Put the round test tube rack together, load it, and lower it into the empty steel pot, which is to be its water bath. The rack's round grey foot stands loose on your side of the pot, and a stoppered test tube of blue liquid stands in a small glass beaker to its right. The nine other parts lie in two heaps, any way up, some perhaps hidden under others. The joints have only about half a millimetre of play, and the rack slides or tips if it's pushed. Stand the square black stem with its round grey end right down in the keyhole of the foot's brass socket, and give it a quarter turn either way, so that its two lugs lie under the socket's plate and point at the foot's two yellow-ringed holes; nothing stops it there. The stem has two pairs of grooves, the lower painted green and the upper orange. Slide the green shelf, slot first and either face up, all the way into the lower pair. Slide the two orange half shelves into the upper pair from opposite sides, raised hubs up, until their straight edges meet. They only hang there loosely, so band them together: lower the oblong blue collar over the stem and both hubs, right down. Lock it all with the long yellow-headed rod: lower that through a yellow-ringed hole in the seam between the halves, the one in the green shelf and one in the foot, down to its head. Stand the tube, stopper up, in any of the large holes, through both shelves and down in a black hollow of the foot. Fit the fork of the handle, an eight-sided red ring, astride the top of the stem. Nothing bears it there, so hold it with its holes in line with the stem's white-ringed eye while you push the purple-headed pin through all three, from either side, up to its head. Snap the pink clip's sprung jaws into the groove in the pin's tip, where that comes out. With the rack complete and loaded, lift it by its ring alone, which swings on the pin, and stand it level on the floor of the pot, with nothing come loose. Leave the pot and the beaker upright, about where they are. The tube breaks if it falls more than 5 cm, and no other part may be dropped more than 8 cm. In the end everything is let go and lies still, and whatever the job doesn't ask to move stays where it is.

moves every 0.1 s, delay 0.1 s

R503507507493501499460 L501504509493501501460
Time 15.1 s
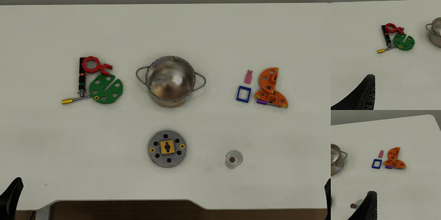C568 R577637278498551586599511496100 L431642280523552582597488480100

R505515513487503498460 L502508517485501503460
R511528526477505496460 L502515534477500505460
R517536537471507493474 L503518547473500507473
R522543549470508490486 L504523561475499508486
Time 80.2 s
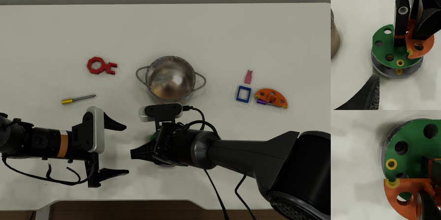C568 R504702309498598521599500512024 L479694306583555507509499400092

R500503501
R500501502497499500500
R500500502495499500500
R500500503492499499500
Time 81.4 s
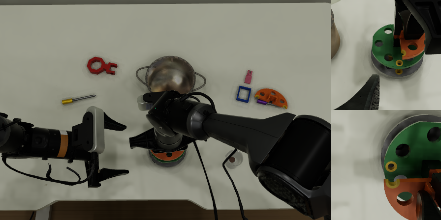C568 R504702311500600500599500512024 L479694306583555507509499400092

hold
hold
R500499500500500500514
R500500500500500500510
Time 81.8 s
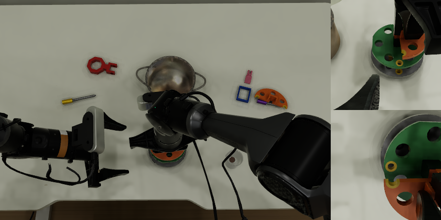C568 R504702311501600500599499513026 L479694306583555507509499400092

R500500500500500500505
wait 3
R500496500
R500492500
R500485499
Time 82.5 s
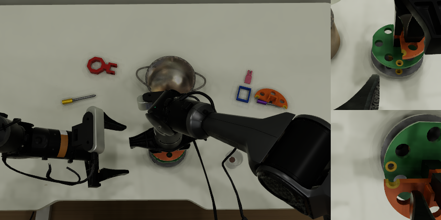C568 R504702311501600500599499513034 L479694306583555507509499400092

R500478499
R499474500 L498501500505503501500
R498474500 L495501500510506502500
R507482495500500500506 L492502498519511503500
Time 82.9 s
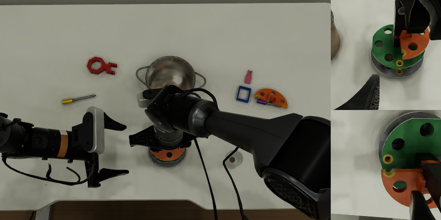C568 R504697310502600499599498512034 L479694306583555506507501400092

R516489490499499499506 L489503498525515504500
R532495492497501497500 L486504497531519505500
R544499496495503496500 L485504496534521505500
R554501512495508496500 L486504495535522505500
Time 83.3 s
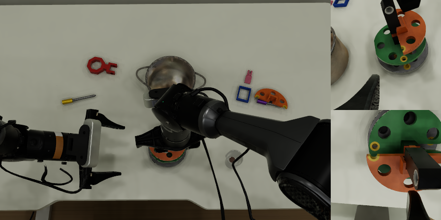C568 R510694309503600497599497512039 L476694306582556508490529405092

R559502525496511497500 L487504494535522506500
R561503538498515499500 L489504494531520505500
R561503545499517500500 L490504494527518505500
R561503548500518501500 L492503495520513503500
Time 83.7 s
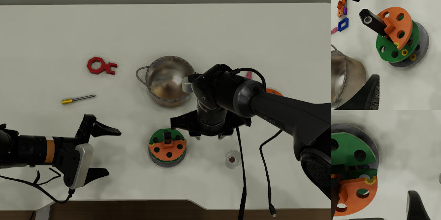C568 R529695317505600492600495498039 L472694306582557511467561428092

R560503548501518501500 L494503495514510503500
R560505546502517501500 L497503496507506501500
R561505544502517501500 L498502497503503500500
R558506540502514502500 L499502497
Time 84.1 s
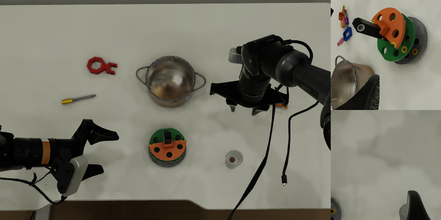C568 R550696333502600493597496477039 L471694305582557512459571442092

R555505537502512502500 L499502497
R543506530502508501500 L500502496
R533507525502505501500 L500502497
R519511518 L500502497
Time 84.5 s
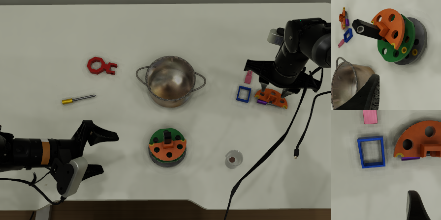C568 R568698344500600495593498463039 L471694305582556512459571443092

R510514513501500501500
R504515507
R500515504
R499509504
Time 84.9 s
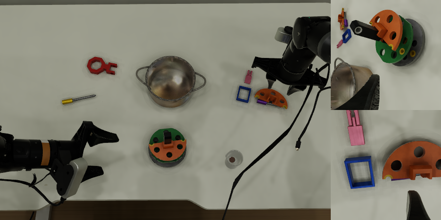C568 R572702347499600494593499463039 L471694305582556511459571443092

R499505504
R499502503
R499501502
R499501503
